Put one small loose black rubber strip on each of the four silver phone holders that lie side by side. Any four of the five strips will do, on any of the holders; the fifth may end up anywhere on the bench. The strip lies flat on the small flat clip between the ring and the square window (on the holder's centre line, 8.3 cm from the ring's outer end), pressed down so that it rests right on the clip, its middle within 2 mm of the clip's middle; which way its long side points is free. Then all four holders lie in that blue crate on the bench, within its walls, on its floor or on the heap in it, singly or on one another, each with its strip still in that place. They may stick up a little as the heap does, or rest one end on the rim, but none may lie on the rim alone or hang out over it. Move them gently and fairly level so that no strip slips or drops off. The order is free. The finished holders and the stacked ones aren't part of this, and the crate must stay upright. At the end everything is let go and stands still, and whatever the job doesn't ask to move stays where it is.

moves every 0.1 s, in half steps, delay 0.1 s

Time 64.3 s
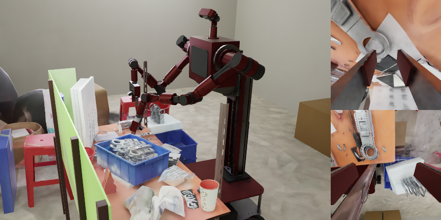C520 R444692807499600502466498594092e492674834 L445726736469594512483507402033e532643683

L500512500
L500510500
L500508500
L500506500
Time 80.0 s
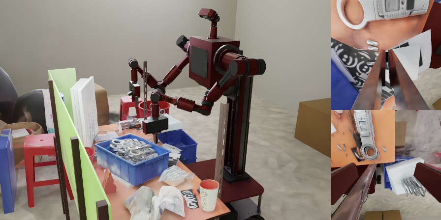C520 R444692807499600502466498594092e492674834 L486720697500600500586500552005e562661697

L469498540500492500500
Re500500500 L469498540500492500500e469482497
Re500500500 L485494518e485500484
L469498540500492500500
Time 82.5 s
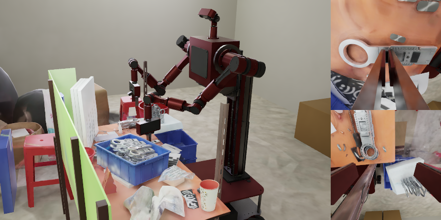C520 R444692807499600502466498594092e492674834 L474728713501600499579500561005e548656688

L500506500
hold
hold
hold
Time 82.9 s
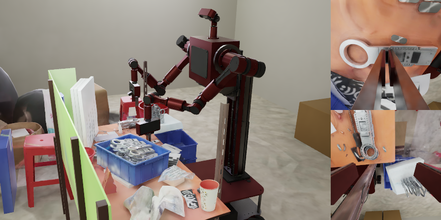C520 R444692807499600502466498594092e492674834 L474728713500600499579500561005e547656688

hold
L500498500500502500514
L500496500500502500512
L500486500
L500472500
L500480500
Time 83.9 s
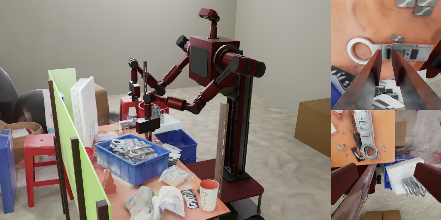C520 R444692807499600502466498594092e492674834 L474725713500600499579500561017e548656688

L507506505500500500484
L505512504
L502514501
L500512500
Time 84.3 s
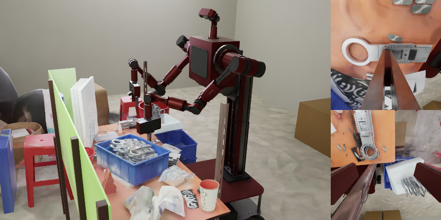C520 R444692807499600502466498594092e492674834 L475727714501600500579500561000e548656689

L500510500
L500508500
L500506500
L500504500
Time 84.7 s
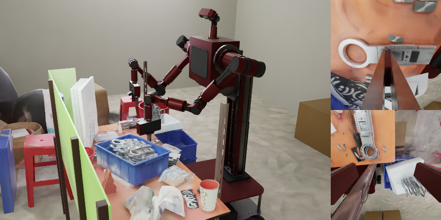C520 R444692807499600502466498594092e492674834 L475728714500600499580500560000e548657688

Le496504488
L500490500e495504490
L501478498
L500484500
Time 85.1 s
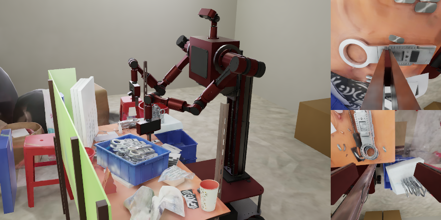C520 R444692807499600502466498594092e492674834 L474727714500600499579500561000e548657687

L499496502
hold
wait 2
L500498500500506500540
L500496500500514500540
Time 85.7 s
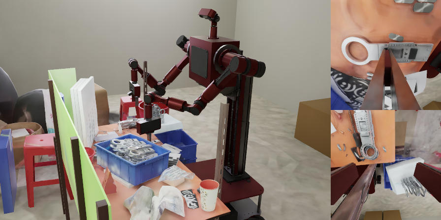C520 R444692807499600502466498594092e492674834 L475727713500600499580500560010e548657687

L502498501500528500534
L503498503500540500513
L505498504501554498500
L505498504501564498500
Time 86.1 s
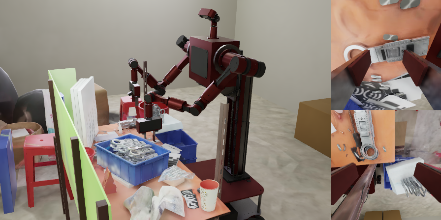C520 R444692807499600502466498594092e492674834 L475726715501600500594499533053e547658685

L503500503503572499500
L505502504503576499500
L505502504502578501500
L505504504502578501500
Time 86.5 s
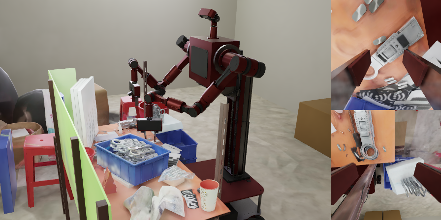C520 R444692807499600502466498594092e492674834 L476726716502600501599498484053e545658680

L505504504501572498500
L503504503501568498500
L503504503502556501500
L504506501502546501500
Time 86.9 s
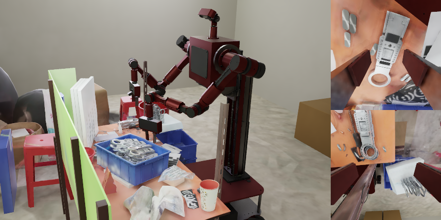C520 R444692807499600502466498594092e492674834 L478727716503600501577498436053e542658676

L502506501502532501500
L500504500500518500500
L500510500500508500500e506500513
L499514502e509502516
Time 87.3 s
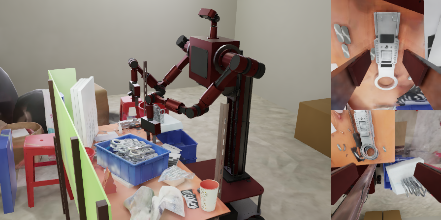C520 R444692807499600502466498594092e492674834 L478728716503600501562499421053e541658673

L501514503
L500510500
L500504500
hold
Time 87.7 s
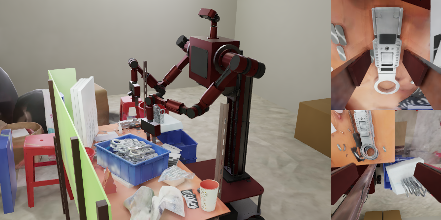C520 R444692807499600502466498594092e492674834 L478730717503600501561499421053e542659675

hold
hold
L500500500500500500491
L500500500500500500491
L500500500500500500483
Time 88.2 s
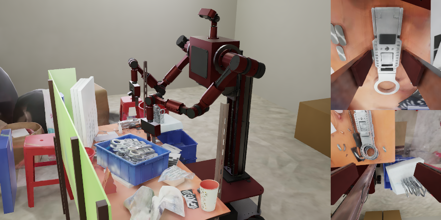C520 R444692807499600502466498594092e492674834 L478730717503600501561499421047e542659675

L500500500500500500483
L500500500500500500487
L500500500500500500491
L500500500500500500491
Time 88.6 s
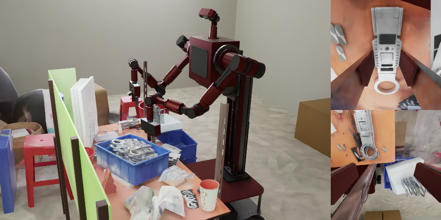C520 R444692807499600502466498594092e492674834 L478730717503600501561499421038e542659675

L500476500500500500491
L501450498
L501428485497498501490
L503416474497496503490
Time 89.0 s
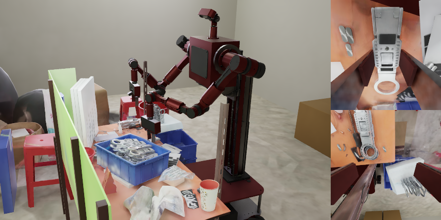C520 R444692807499600502466498594092e492674834 L478723716503600501561499421038e542659675

L504394459496494505490
L506378449496492505490
L491382431495492507490e483488489
L479392416494492506490e473480480
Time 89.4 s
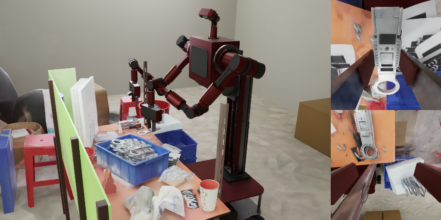C520 R444692807499600502466498594092e492674834 L478697705499600498565499424038e540657671

L460422398494490506490
L444448384495492507490
L434474376496494505490
L428490376496494505490
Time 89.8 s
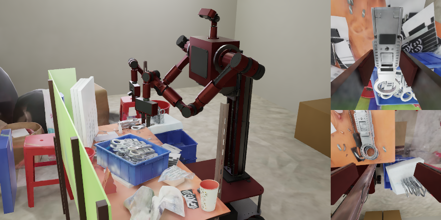C520 R444692807499600502466498594092e492674834 L469686685495600494569499428038e534653663

L426498380496494505490
L428498383496494505490
L447496411499494504490
L463496438
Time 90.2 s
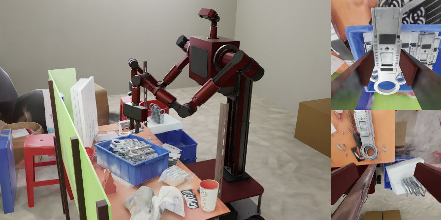C520 R444692807499600502466498594092e492674834 L455685660493599491572499431038e527648648

L483498470e491486473
L495498492
hold
hold
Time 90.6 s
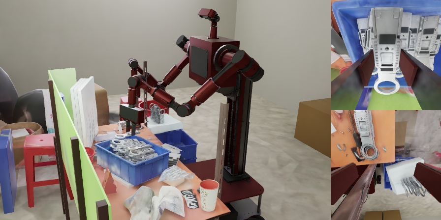C520 R444692807499600502466498594092e492674834 L452685655492599492572500431038e526646644

hold
L500520500485498505490
L502542501471498511490
L503544503476500508490
L504534501486500503490
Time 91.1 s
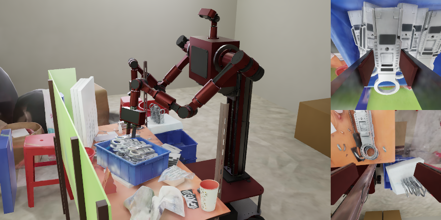C520 R444692807499600502466498594092e492674834 L452692655488597478573493432038e528649645

L500520500495498502490
L500512500
L500506500
hold
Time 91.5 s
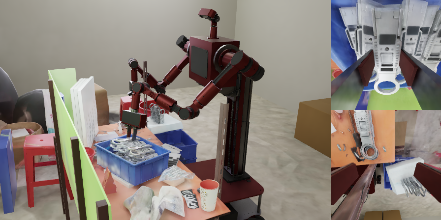C520 R444692807499600502466498594092e492674834 L452694655487596476573493432038e529651646

hold
hold
L500496500500500500514
L502492501500500500511
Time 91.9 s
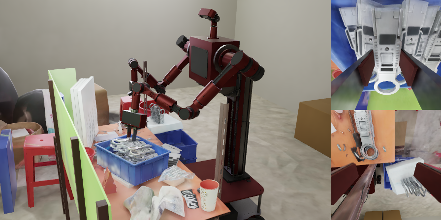C520 R444692807499600502466498594092e492674834 L452694655487596476573493432042e529651646

L503474503503500499500
L504456506506500496500
L502436507511500493500
L500422506515502493500
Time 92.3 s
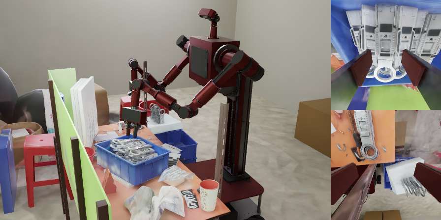C520 R444692807499600502466498594092e492674834 L453686656490597479574494433049e527647646

L499430504513502494500
L499446502511500493500
L499472502506500496500
L500492500
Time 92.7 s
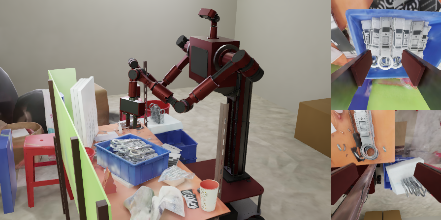C520 R444692807499600502466498594092e492674834 L452674656493599487574496432049e523641646

hold
hold
hold
hold
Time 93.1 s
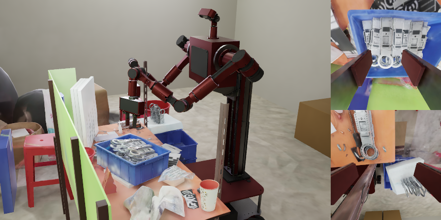C520 R444692807499600502466498594092e492674834 L452675656493599487574496432049e522640646

hold
hold
hold
hold
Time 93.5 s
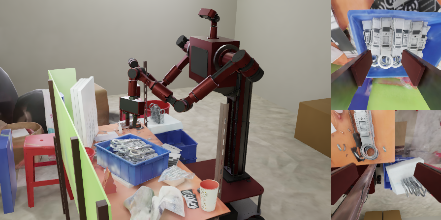C520 R444692807499600502466498594092e492674834 L452675656493599487574496432049e522640646

hold
hold
hold
hold
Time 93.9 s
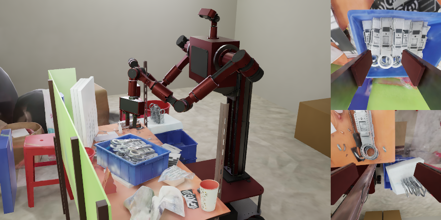C520 R444692807499600502466498594092e492674834 L452675656493599487573496432049e522640646

done
